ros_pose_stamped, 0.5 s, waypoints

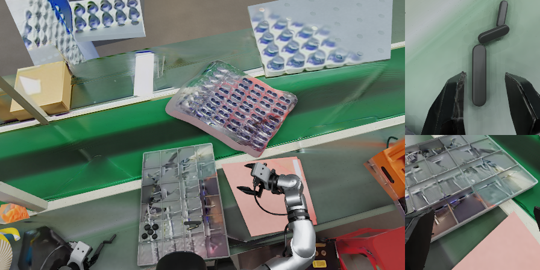R 346 -196 212, 37 78 -50, 90 -44 -1, 80. L 147 376 42, 51 -30 -81, -49 -87 1, 30. Camera 63 -43 1138, 45 -2 -90, -7 -100 -1
right_pose: {position: {x: 0.3462, y: -0.1958, z: 0.2119}, orientation: {x: -0.736, y: -0.459, z: -0.420, w: 0.268}}
right_gripper: {position: 0.0796}
left_pose: {position: {x: 0.1473, y: 0.3756, z: 0.0418}, orientation: {x: 0.920, y: -0.241, z: 0.298, w: 0.084}}
left_gripper: {position: 0.0296}

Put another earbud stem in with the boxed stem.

right_pose: {position: {x: 0.3463, y: -0.1959, z: 0.2118}, orientation: {x: -0.736, y: -0.459, z: -0.420, w: 0.268}}
left_pose: {position: {x: 0.1517, y: 0.3774, z: 0.0295}, orientation: {x: 0.918, y: -0.245, z: 0.300, w: 0.082}}
left_gripper: {position: 0.0286}
